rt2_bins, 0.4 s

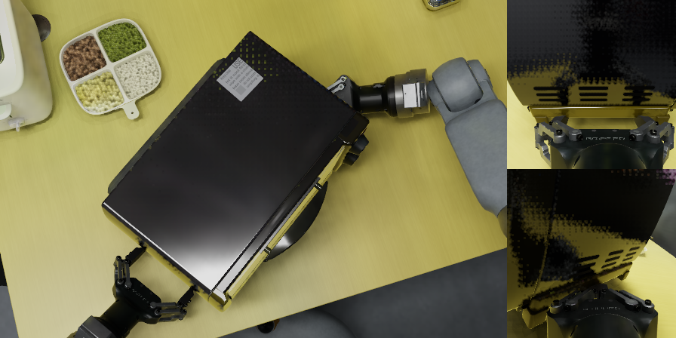R 511 -11 26, -5 94 -33, 94 15 30, 0. L 225 172 29, 69 -48 -54, -57 -82 -1, 101. Camera 148 35 1146, 21 1 -98, 6 -100 0

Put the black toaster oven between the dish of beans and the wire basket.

0 136 113 128 129 128 119 255 142 123 129 127 128 118 3
